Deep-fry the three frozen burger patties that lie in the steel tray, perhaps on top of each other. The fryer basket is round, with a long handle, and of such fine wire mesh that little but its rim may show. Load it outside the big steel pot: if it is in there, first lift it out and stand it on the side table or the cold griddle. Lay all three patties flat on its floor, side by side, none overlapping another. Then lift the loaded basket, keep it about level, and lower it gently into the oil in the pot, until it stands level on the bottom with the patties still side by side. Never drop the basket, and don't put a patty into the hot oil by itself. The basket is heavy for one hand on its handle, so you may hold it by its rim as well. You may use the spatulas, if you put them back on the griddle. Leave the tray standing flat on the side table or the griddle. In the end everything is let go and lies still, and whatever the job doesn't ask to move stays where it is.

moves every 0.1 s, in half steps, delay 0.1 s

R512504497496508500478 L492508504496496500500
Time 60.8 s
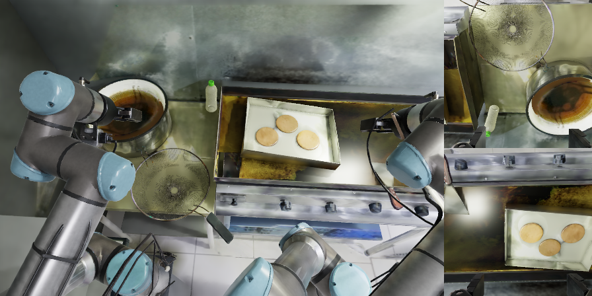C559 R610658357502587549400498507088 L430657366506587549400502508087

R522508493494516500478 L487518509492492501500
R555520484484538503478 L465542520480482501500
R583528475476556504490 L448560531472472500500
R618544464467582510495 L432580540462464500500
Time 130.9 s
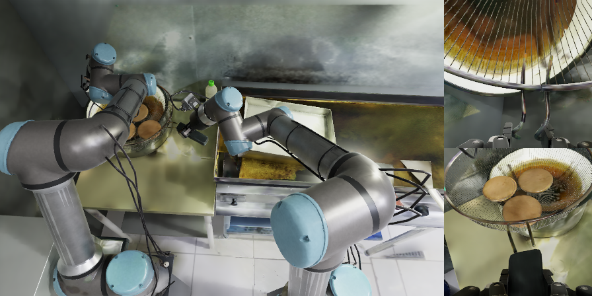C559 R463715398446582521552512585037 L357719458446579529453500412035

R409506706502484502490 L379508642500484500490
R408516692502488502490 L385518644500488500490
R418548658500492500490 L406550626500494500490
R430576629 L423578609
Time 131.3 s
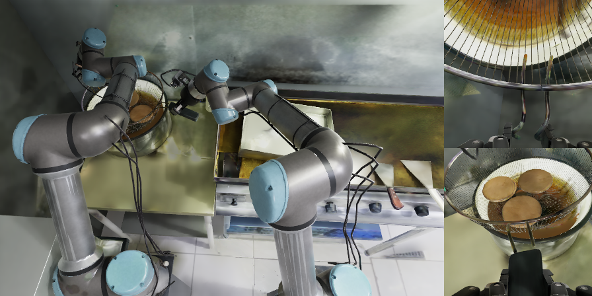C559 R453716423445582517546512588037 L343720475444579525460500408035

R449606587 L447606576
R467626556 L465626550
R482628531 L482628527
R491624517 L491624515
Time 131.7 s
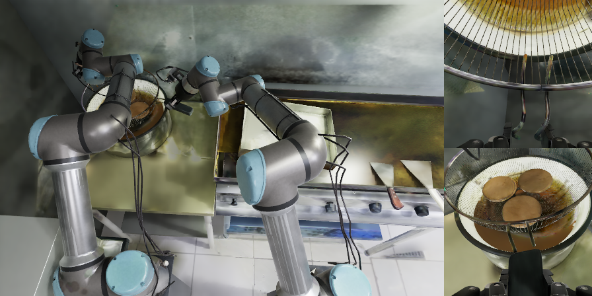C559 R446728435445582516544513589037 L335732486444579524460500408035

R495600508 L496600506
R498580502 L498580502
R498552500 L500552500
R498532500 L500530500
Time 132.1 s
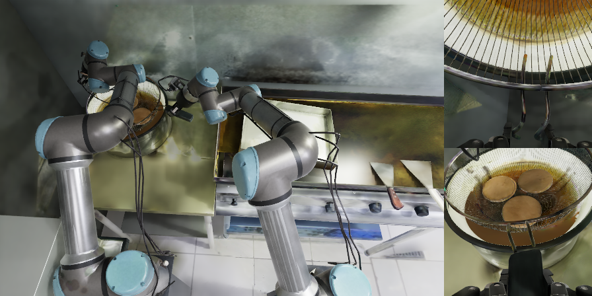C559 R445740437445582516544512589037 L334745487444579524460500408035

R500516500 L500514500
R500508500 L500506498
hold
hold
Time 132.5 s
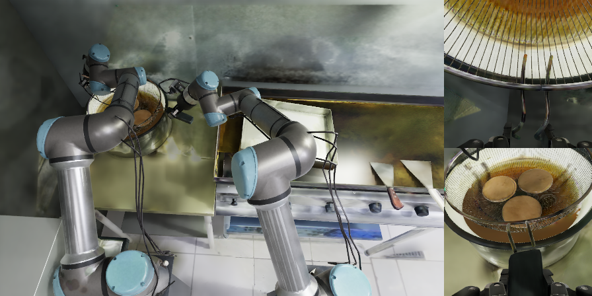C559 R445743437445582516544512589037 L334748487444579524460500408035

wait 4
L500496502
L500496502
hold
hold
R498508500 L500506502
R498516500 L500516502
R498538500 L500538502
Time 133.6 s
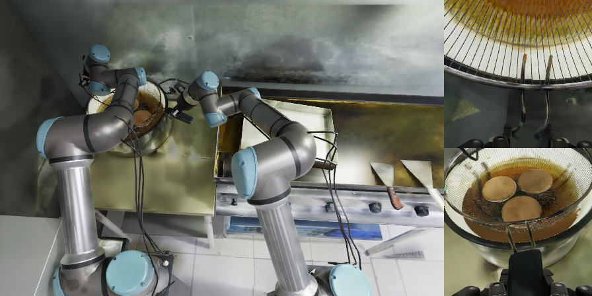C559 R445744437445582516544512589037 L334748487444579524460500408035

R496558500 L498560502
R498568498 L500572500
R498570498 L500576500
R498562498 L500568500
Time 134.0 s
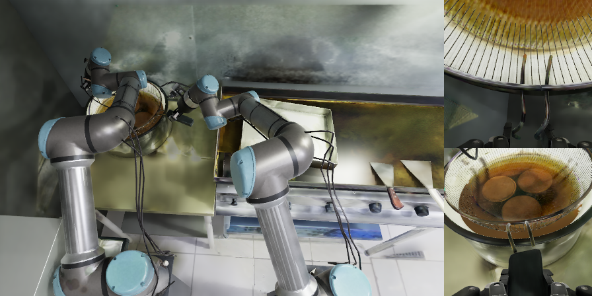C559 R445749437445582516544512589037 L334753487443579524460500408035

R498554498 L500560500
R498544498 L500550500
R498536498 L500542500
R498526498 L500530500
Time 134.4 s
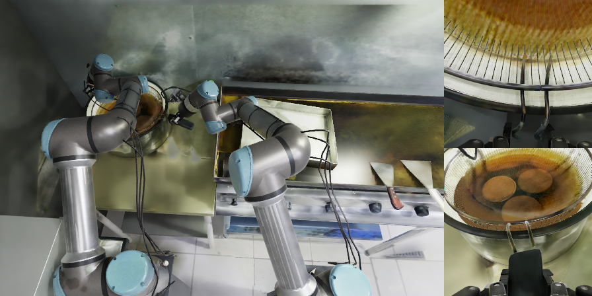C559 R445757437445582516544512589037 L334760487443579524460500408035

R500516498 L500522500
R500510498500500500519 L500516500500498500517
R500508498500500500519 L502512500500498500517
R500504498500500500519 L500508500500498500517
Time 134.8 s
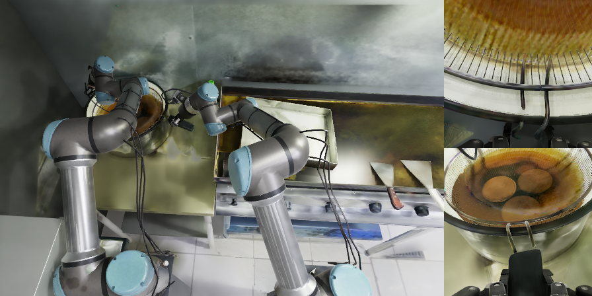C559 R445758437445582516544512589037 L334763487444579524460500408035

R500504498500500500519 L500502500500500500517
R500504498498500500512 L502500500500500500513
hold
hold
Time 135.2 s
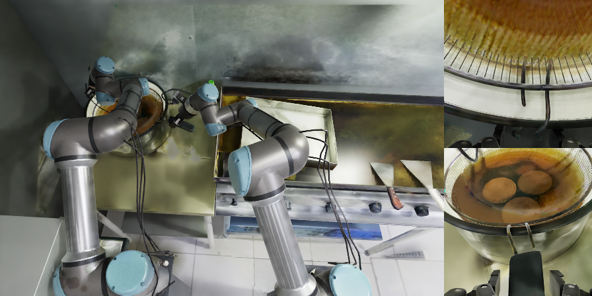C559 R445759437444582516544512589056 L334763487443579524461500408052

hold
hold
hold
hold
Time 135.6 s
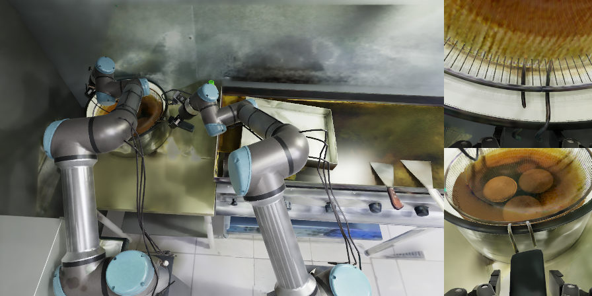C559 R445759437445582516544513589056 L334764487443579524461500408052

L498496500
L498496502
L498496502
hold
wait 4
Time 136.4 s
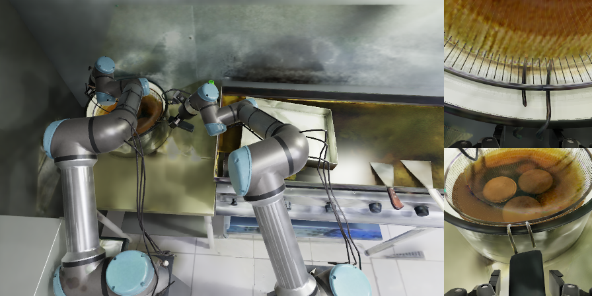C559 R445759437445582516544513589056 L334763487443579524461500408052

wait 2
R504492498 L504496496
R508486497 L510488495
R520466493 L521468491
R531444490 L531448486
R541418487 L545420483
R549394485 L553398479
R547390485 L553394479
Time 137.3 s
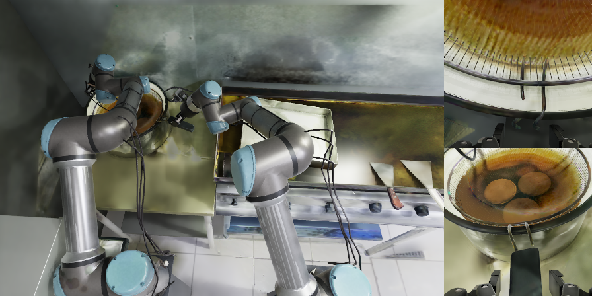C559 R448753436445582516544513589056 L337758485443579524461500408052

R545390485 L551394481
R535410488 L541414485
R527430490 L531432488
R518454493 L522456493
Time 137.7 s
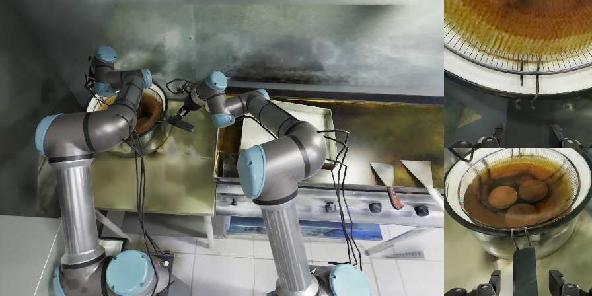C559 R454740434445582516544513589056 L343744483443579524461500408052

R512472495 L514474495
R506484496 L510486497
R504492498 L506492500
R502496498 L504496500
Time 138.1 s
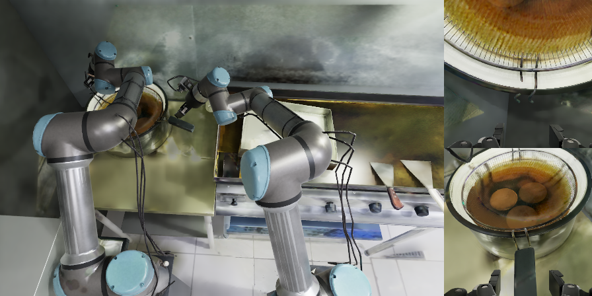C559 R455736434445582516544513589056 L344741482443579524461500408052

hold
hold
hold
hold
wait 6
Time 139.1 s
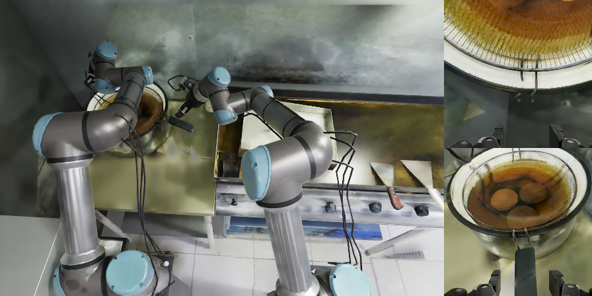C559 R455736434444582516544513589056 L344741482443579524461500408052

hold
hold
hold
hold
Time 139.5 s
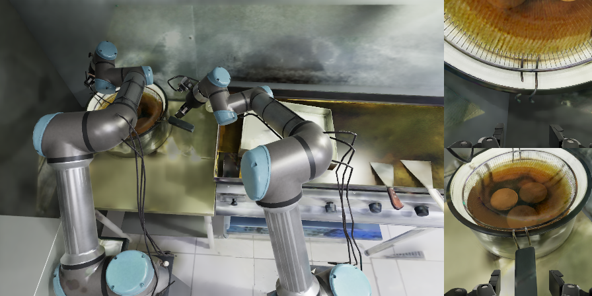C559 R455736434444582516544513589056 L344741482443579524461500408052

hold
hold
hold
hold
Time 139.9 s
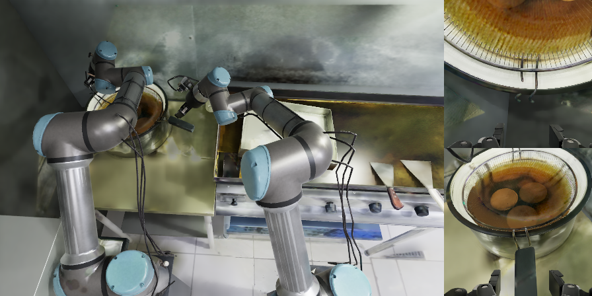C559 R455736434445582516544513589056 L344741482443579524461500408052

done
